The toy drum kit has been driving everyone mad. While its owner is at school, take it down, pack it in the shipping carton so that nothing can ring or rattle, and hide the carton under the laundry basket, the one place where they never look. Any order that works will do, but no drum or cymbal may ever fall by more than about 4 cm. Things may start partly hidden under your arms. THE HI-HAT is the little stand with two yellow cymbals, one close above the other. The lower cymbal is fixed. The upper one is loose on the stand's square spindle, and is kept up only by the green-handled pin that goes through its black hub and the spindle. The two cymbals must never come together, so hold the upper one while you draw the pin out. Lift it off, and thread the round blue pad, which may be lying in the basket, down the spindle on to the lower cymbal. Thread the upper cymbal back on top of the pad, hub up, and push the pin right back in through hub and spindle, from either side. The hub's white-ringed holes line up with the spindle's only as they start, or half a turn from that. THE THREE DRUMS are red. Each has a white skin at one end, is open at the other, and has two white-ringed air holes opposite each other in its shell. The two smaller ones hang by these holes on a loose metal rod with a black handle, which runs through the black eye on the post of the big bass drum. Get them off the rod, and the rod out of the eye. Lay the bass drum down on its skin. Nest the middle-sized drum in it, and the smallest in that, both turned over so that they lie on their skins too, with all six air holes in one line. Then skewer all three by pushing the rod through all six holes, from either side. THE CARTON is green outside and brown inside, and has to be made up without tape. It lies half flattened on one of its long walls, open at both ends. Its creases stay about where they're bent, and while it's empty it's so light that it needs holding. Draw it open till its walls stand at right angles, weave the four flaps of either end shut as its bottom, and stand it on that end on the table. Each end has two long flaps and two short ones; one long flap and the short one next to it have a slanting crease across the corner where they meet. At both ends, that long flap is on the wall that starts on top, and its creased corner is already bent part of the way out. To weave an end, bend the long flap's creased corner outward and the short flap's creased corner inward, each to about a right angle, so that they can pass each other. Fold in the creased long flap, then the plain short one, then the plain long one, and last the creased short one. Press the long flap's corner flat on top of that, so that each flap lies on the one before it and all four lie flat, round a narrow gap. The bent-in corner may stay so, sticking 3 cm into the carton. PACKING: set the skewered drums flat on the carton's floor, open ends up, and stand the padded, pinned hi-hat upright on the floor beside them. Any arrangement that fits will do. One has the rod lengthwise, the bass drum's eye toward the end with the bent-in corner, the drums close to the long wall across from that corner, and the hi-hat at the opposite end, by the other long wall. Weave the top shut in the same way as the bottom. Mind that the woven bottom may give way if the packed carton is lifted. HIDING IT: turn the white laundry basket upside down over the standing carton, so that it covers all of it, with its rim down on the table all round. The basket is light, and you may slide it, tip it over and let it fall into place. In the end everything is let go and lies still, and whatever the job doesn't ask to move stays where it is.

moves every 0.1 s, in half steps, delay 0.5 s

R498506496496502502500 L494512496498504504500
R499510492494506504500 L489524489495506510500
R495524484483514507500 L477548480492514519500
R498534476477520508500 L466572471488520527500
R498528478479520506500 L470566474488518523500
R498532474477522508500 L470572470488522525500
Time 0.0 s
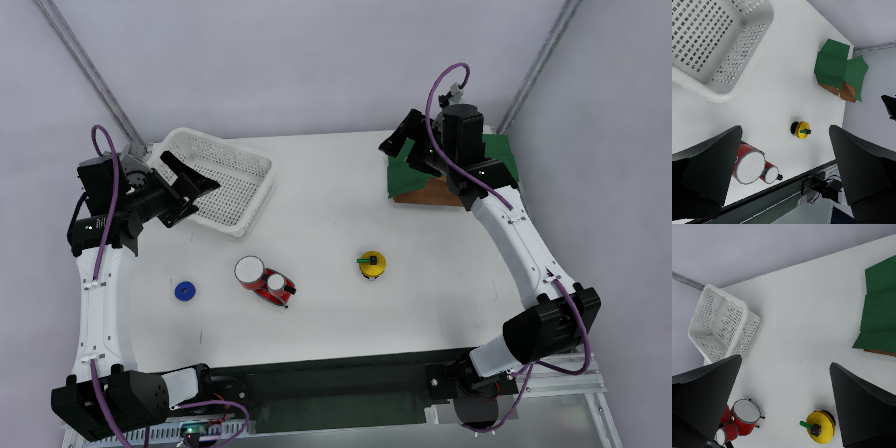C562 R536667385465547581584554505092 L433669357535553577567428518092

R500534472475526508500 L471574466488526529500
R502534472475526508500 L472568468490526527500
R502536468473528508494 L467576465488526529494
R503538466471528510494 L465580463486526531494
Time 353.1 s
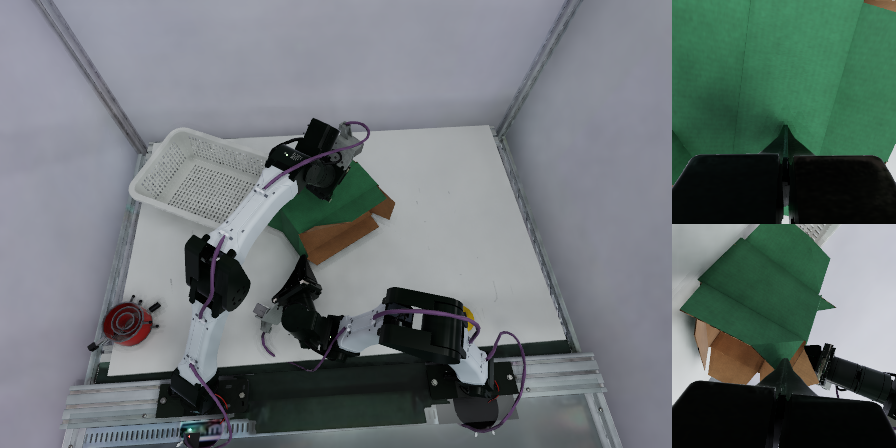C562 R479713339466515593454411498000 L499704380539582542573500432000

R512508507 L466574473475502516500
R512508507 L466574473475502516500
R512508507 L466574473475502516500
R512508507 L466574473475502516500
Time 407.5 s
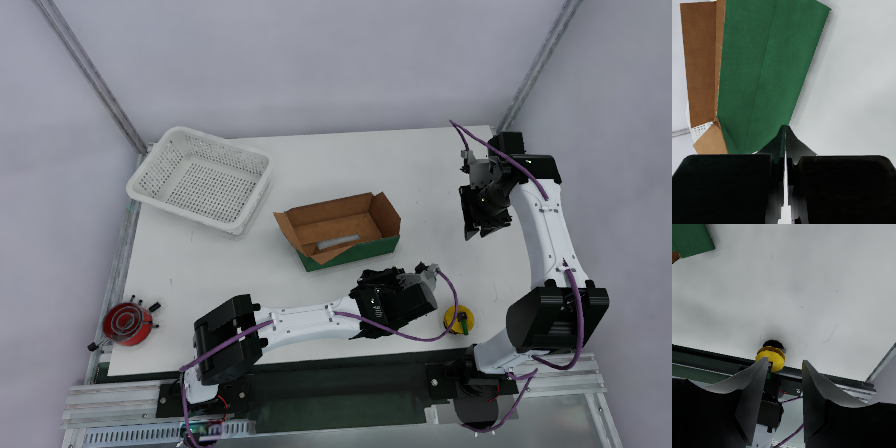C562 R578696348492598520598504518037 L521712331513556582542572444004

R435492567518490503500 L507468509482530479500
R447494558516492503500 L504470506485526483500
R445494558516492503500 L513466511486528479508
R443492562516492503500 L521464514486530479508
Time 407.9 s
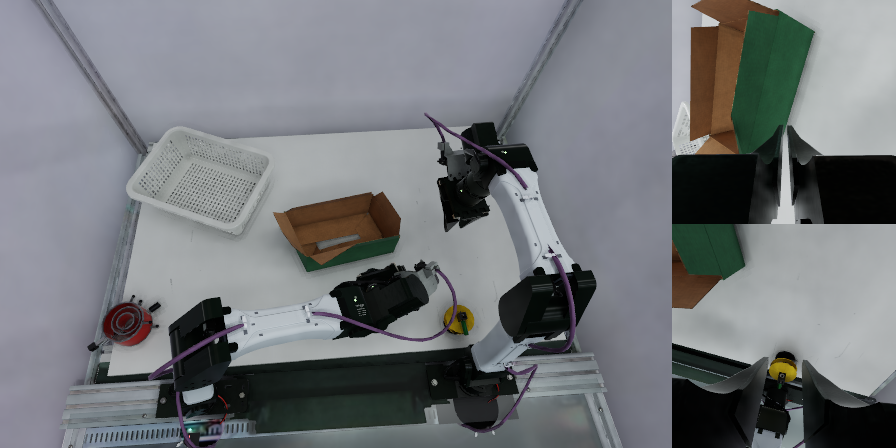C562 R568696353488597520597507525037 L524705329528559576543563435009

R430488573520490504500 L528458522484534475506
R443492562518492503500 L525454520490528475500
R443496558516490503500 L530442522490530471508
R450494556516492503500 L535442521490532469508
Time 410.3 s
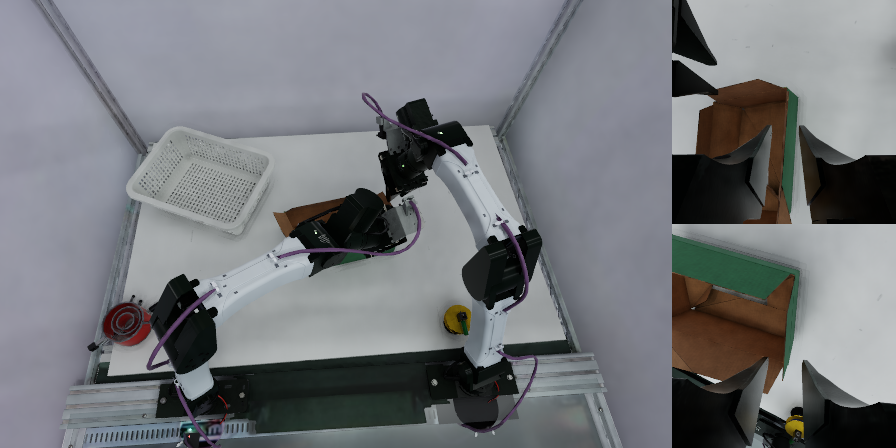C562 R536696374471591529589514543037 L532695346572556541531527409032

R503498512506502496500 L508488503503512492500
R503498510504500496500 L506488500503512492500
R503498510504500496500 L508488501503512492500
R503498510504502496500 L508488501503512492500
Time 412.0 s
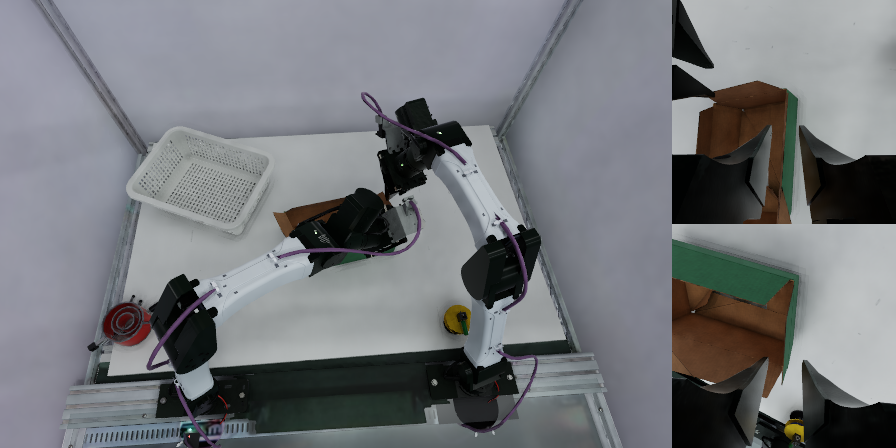C562 R535697375471591530589514543037 L532694346572556541531527409032

R497518508507500492500 L503508508503510492500
R495532508507500492500 L501522512501510492500
R496544504505500492500 L497536514500510494500
R500536504505500492500 L493548512498510496500
R503522508508502495500 L493550508498510498500
R503512512510502497500 L498542504498512496500
R503512508510502497500 L500532504500512494500
R504508506510502497500 L500528504500512494500
R506500506510502497500 L498526502500512496500
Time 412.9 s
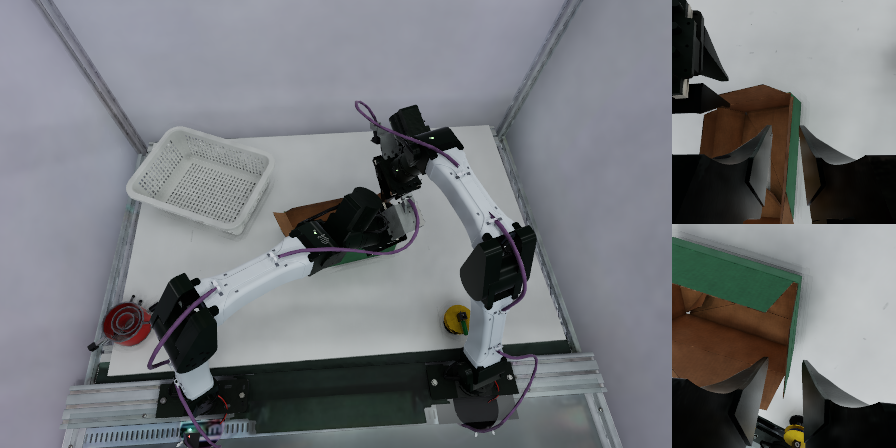C562 R534702375472592528589514544037 L533695348573554542532527409032

R506496504510502497500 L496528502500512496500
R506494504510504499500 L496530500500512496500
R506494502508504497500 L496528500500512498500
R506488500508504497500 L496522500500512498500
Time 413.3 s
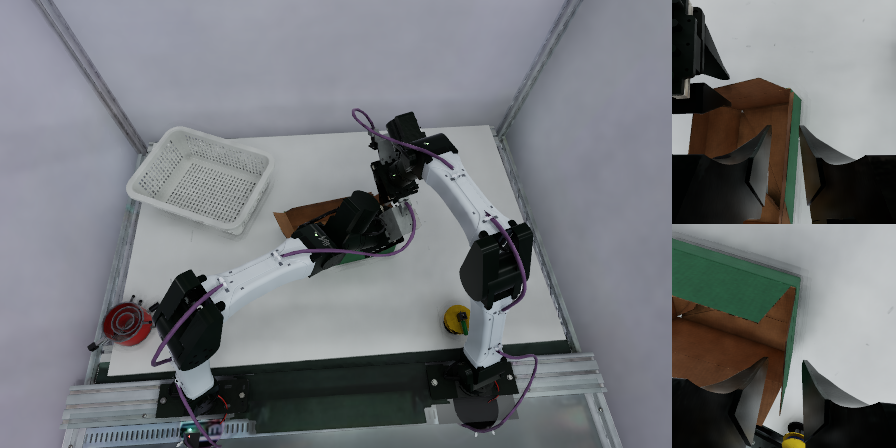C562 R533707375472592528589513545037 L532700349573554542533526409032

R506480502510502497500 L496518498500514498500
R508480503510502499500 L496514498500512496500
R508480501508502499500 L496514498500512496500
R510482501508502497500 L496514498500512498500
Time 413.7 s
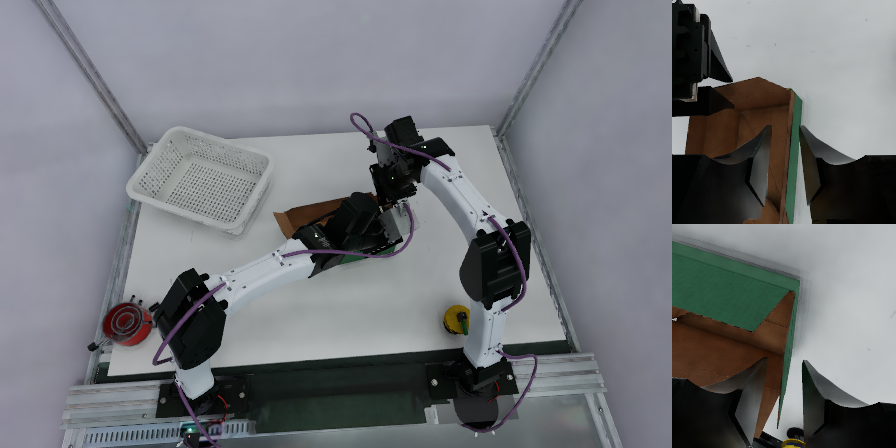C562 R533710376472592529589513545037 L532702349573554542533527409032

R510480501508502497500 L494516496498512498500
R510480501508502497500 L494516496498512498500
R510480501508502497500 L494516496498512498500
R510480501508502497500 L494516496498512498500
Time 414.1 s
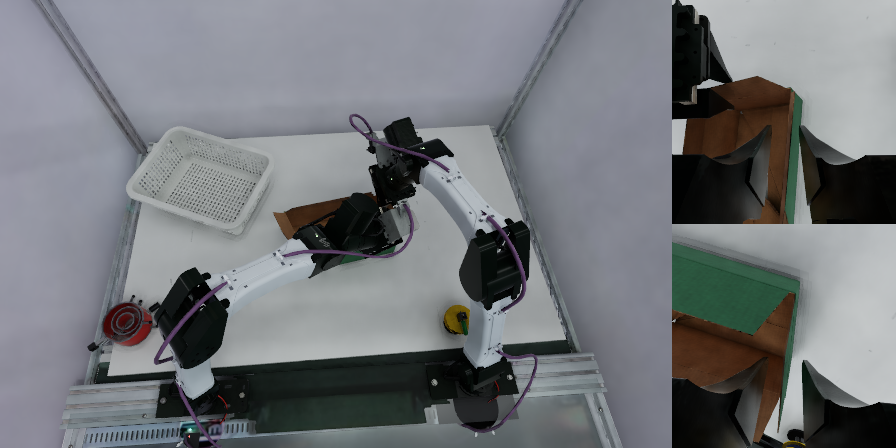C562 R532711376472592529589513545037 L532702350573554542533527409032

R510480501508502497500 L494516496498512498500
R510480501508502497500 L494516496498512498500
R510480501508502497500 L494514496498510498500
R508482499506502498500 L500506494500510498500
R506486498 L506496494500508496500
R504494500 L508492495502506496500
L506494494
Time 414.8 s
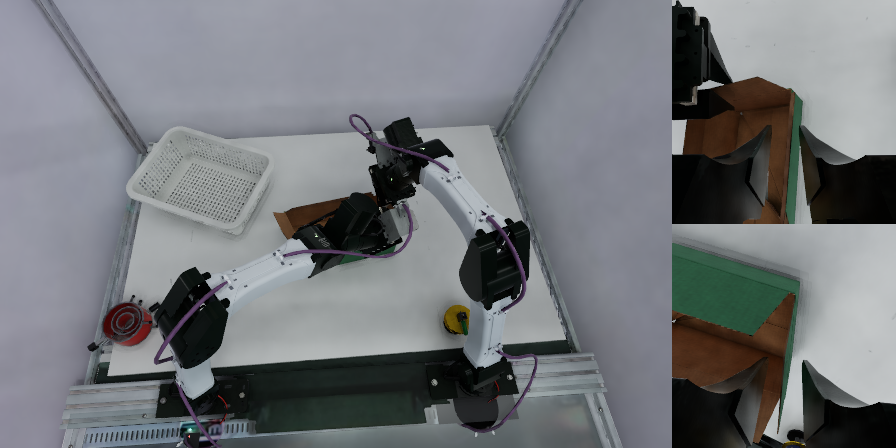C562 R532711376472592529589513545037 L532703350574554541532526409032

R502506500 L504496496
R502506500 L502496496
R502506500 L502498494
R502504500 L502498494
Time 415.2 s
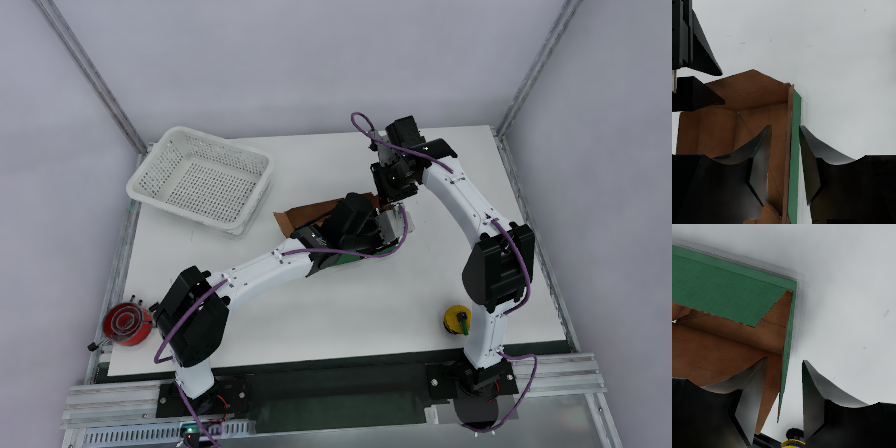C562 R533708376473591532589511544037 L531705350575554539529526408032

R502504500 L502498494
L502496494
L502496494
L502496494
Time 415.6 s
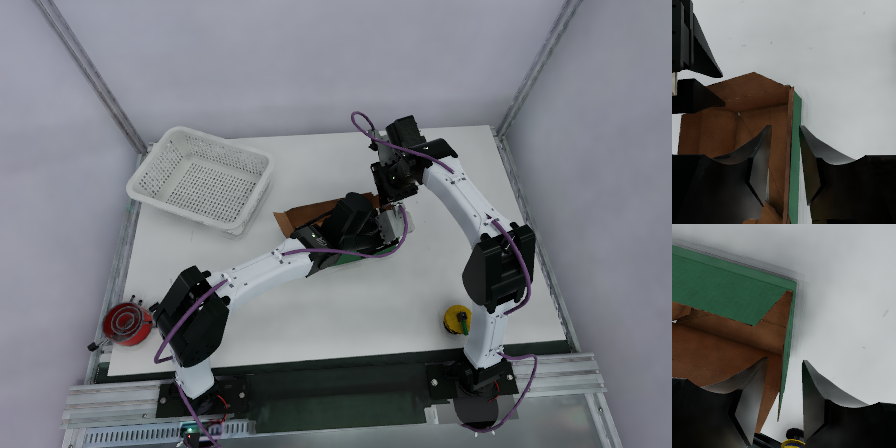C562 R533708376473591532589511544037 L531705350575553539529526408032

L502496494
R500504500500500500463 L502496494500502500469
R502504500500500500463 L502496494500502500469
R500502500500500500476 L502496496500502500479
L502496496
L502496496
L502496496
L502496496
L502496498
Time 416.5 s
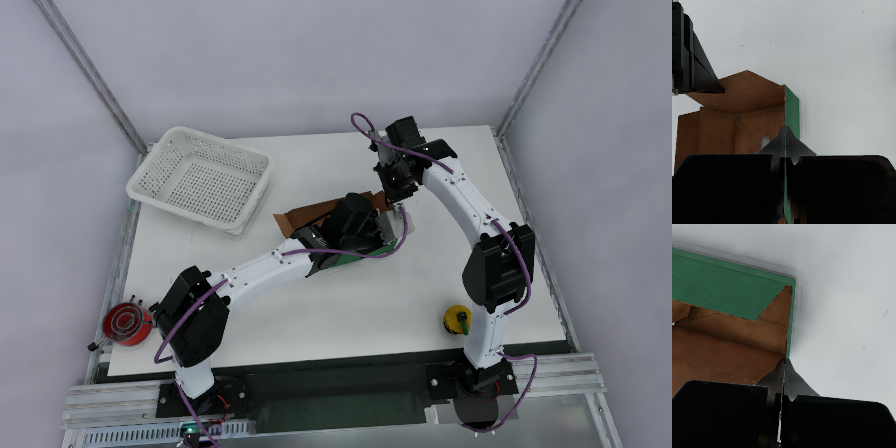C562 R533708376473591532589510544003 L531705350575553538528526408003

L500496498
L500496500
L500496498
L500496498
L500496498
L500496500
L500496500
L500496500
L500496498
L500496498
L500496498
L500496500
L500496500
hold
L500496498
L500496500
L500496500
L500496500
L500496500
L500496500
L500496500
L500496498
L500496498
R501500492500504500498 L499494492500500498499
R499500486500508500498 L495492486500502496499
R498500470498518502498 L488490471500506494499
R495502456494526502498 L481488456500508494499
R494504443492534503498 L472488444502512494499
R495504437492538503498 L471488438506516494499
R495504435492542505498 L467492435510518495499
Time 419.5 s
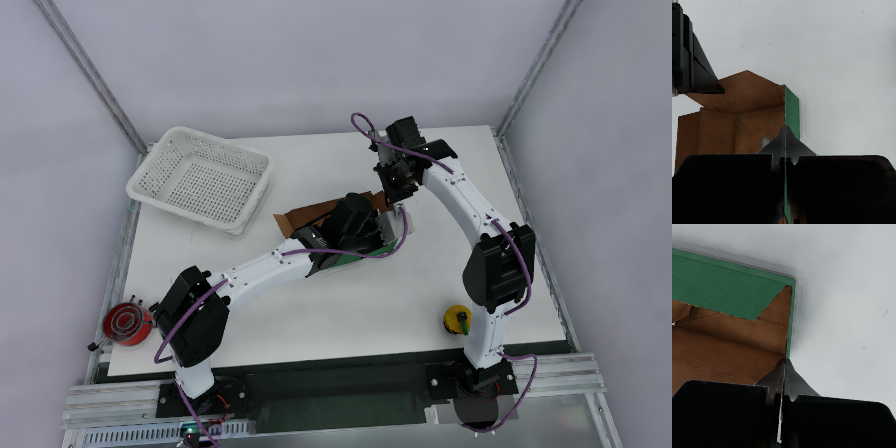C562 R534708376473591533589510544003 L531705350576553538528526408003

R497504436492544503498 L467492437512520495499
R497506438494544504498 L465496439512522497499
R499506440494546504498 L464498441514522497499
R497508438494546504498 L464500443514522497499
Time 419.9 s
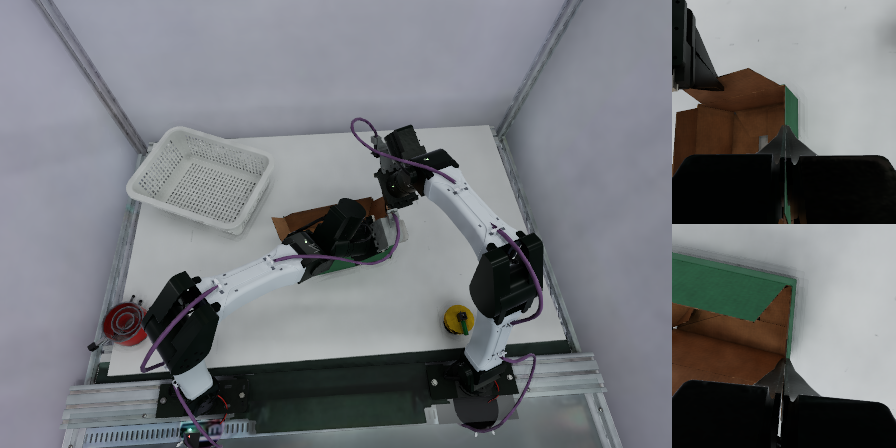C562 R533708370475590535593511536003 L528705344578553533524524406003

R497508438494548504498 L462502443514522497499
R497510440494546502498 L462504447512522497499
R498512446494544502498 L465506453512520497499
R499512456494538502498 L473506464510516497499
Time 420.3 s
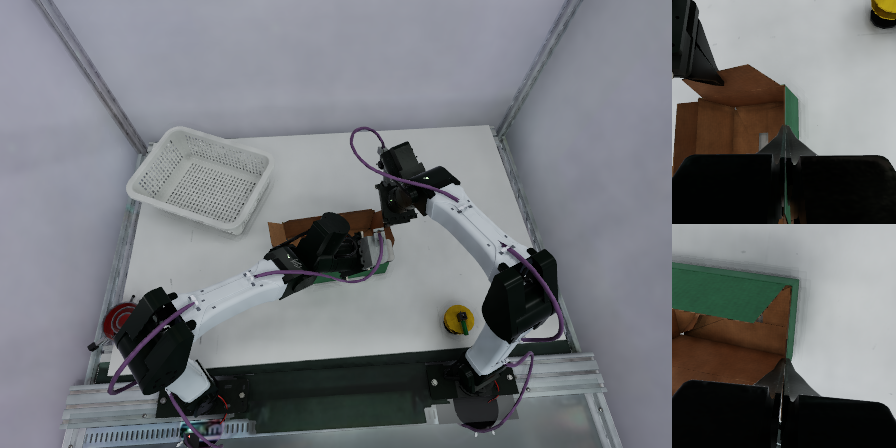C562 R531708360479590537597514520003 L522705334582551526515525404003

R503512464494534502498 L478506468510516497499
R502512468494530500498 L482506473508514497499
R500512470494528500498 L484506475506514496499
R500514472494524500498 L484506477504512496499
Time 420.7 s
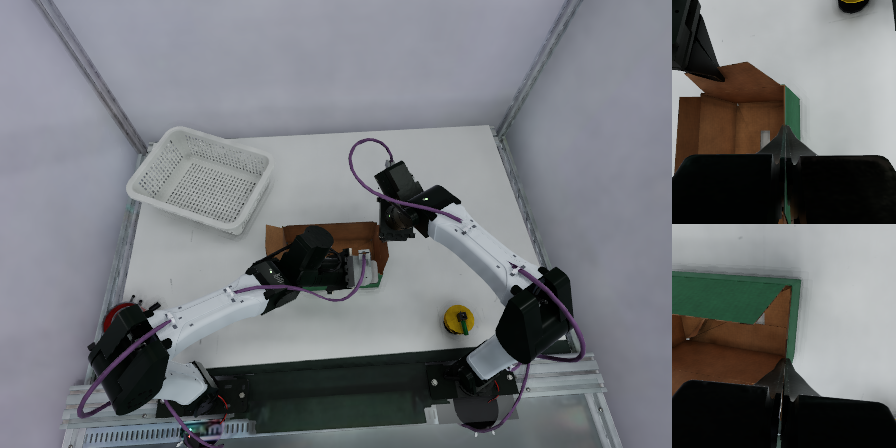C562 R530708350484590540599516502003 L517705325585550519505529404003

R502514474492522499498 L488506477502510496499
R500514474492520501498 L488506477502510498499
R500516474492520499498 L488508477502510498499
R500516476492520499498 L488508479502510498499
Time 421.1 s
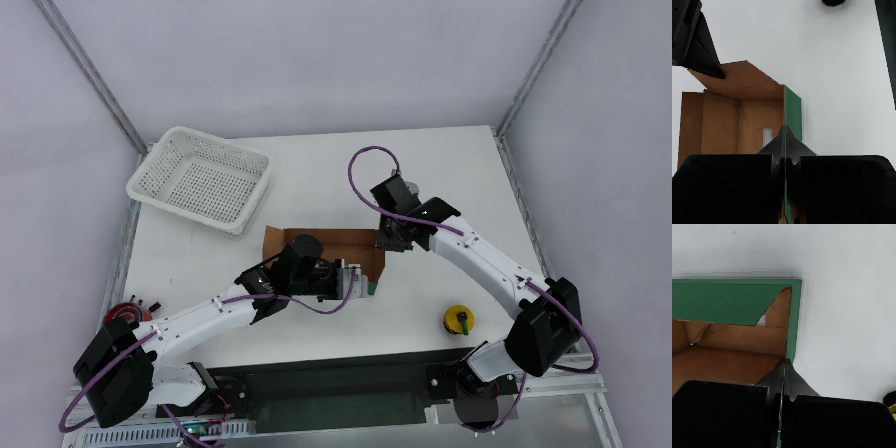C562 R529708345488590542598517491003 L513706320586549515499532405003

R500516480492516499498 L489508481500508498499
R501516484490512499498 L493508485500506498499
R501516488490510499498 L495506488
R501516488490510499498 L497506488
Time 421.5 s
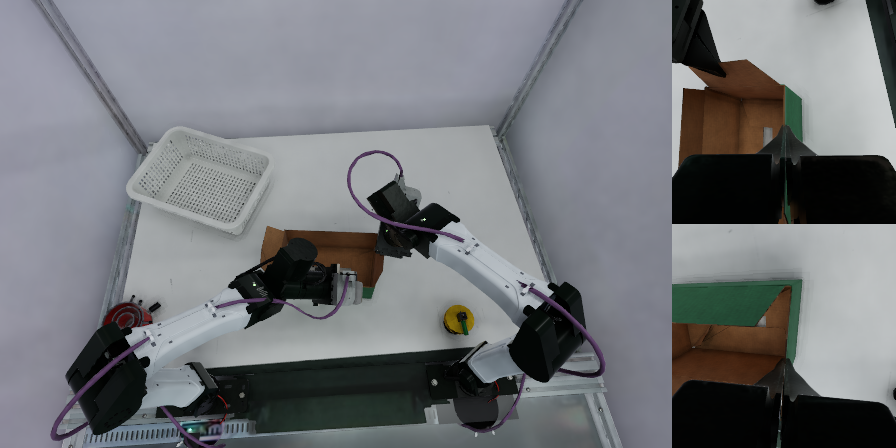C562 R529708342491590543597518484003 L511706318587548513496534406003

R501516488490508499498 L497506488
R501516488490508499498 L497506490
R501516488490508499498 L497506490
R501516488490508499498 L497506490
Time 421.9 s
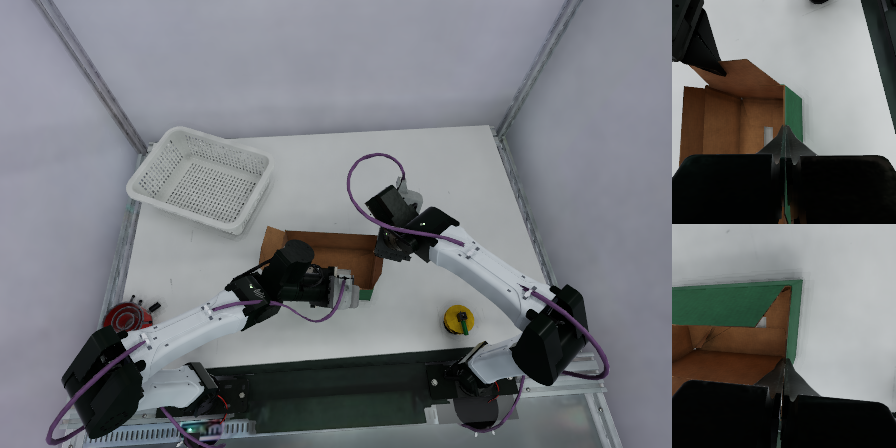C562 R529708341492589544596518481003 L510706317587548512494535406003

R501516488490508499498 L497506488
R501516488490508499498 L497506490
R501514490492506499498 L499506490
R501514492492504497498 L499506492
R501514492494504498498 L501506492
R501514492494502498498 L501506492
R501514492494502498498 L501506492
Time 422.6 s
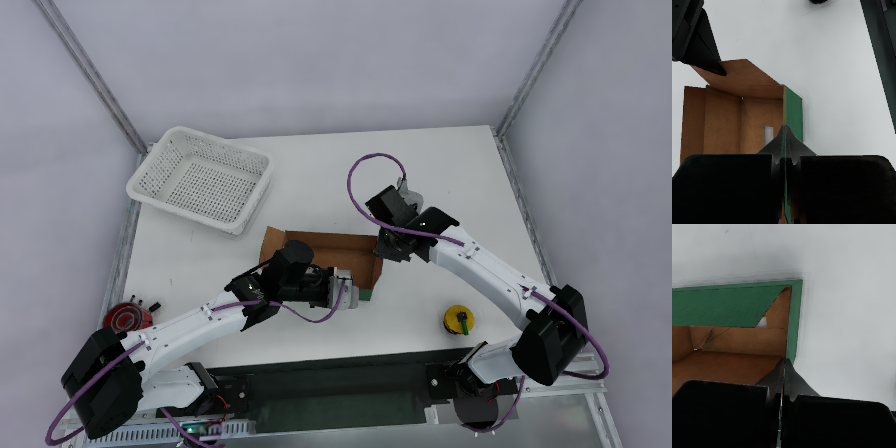C562 R529708341493590544596518479003 L510706317587548512494535407003

R501514492494502498498 L501506492
R501514492494502498498 L501506492
R501514492494502498498 L501506492
R501514492494502498498 L500506494
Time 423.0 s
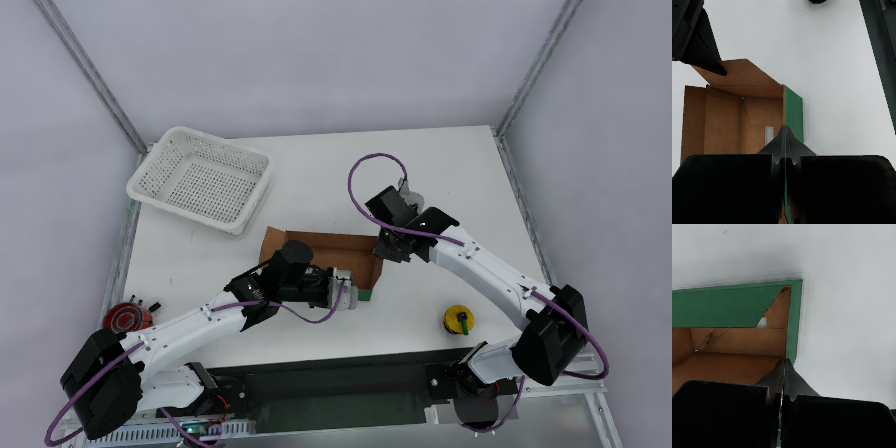C562 R529708340493590543596518478003 L510706317587548512493535407003

R500514494494502498498 L500506494
R500514494494502498498 L500506496
R502514494494500498498 L500504496
R502514494494500498498 L500504496
R502514494494500498498 L500504496
R500514494494500498498 L500504496
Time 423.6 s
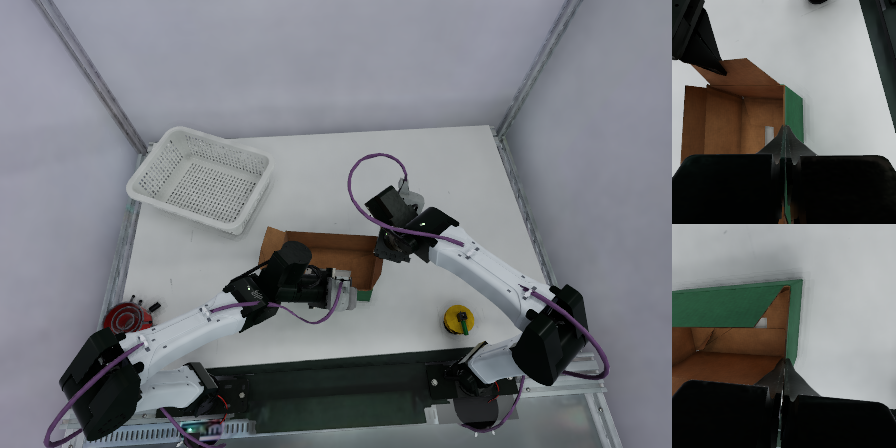C562 R529708340493590544596519477003 L509706317588547512493535407003

R500510494496500498514 L504498498496500498514
R500506496498500500508 L508492501494496496508
R500502498498498498517 L512486503494494494515
R502492504504492498507 L513480509496490494506
R500488506506490498513 L511482511498492494514
R499488508506490496506 L509484511502494496509
R499488508506490496505 L509486511504496498506
R499488508506488496500 L507488511504496498500
